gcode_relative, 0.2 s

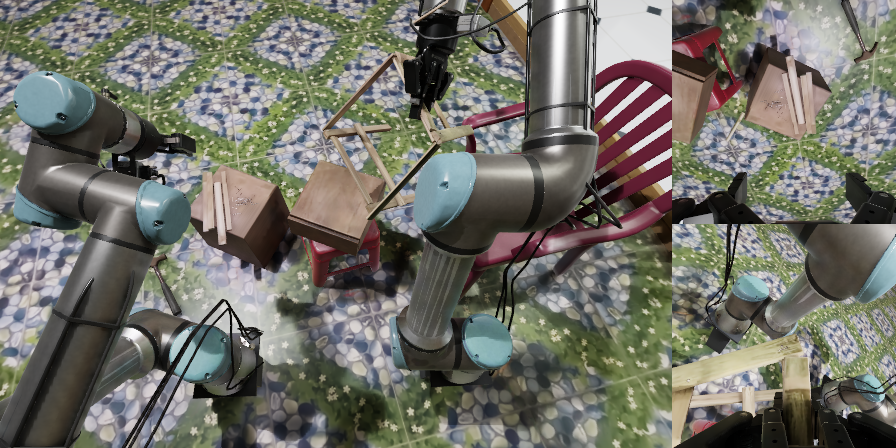R 394 -161 754, -67 19 -72, -35 77 53, 25. L 379 362 677, 49 -1 -87, 1 100 -1, 87. Camera -114 32 1247, 47 -3 -88, -4 -100 1

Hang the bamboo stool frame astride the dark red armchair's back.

T1 G91 G1 X2.8 Y-17.0 Z17.1 A4.8 B-0.6 C-6.7 S0.0
